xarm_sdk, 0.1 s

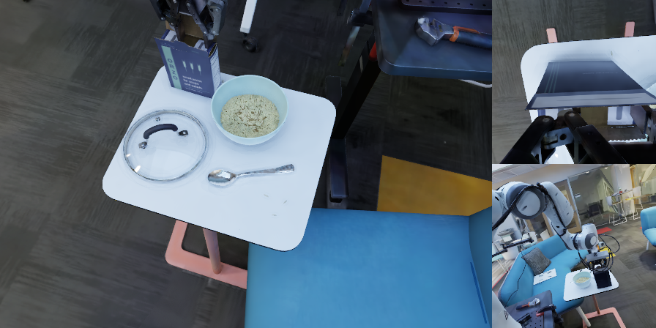R 559 253 135, -2 -1 -100, -96 29 2, 51. Camera 429 732 573, 3 -45 -89, -100 -7 1
arm.set_servo_cartesian([558.5, 252.8, 135.4, 178.8, -0.8, -106.8])
arm.set_gripper_position(502)

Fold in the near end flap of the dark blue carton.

arm.set_servo_cartesian([571.1, 254.9, 148.4, 180.0, -0.2, -105.2])
arm.set_gripper_position(496)
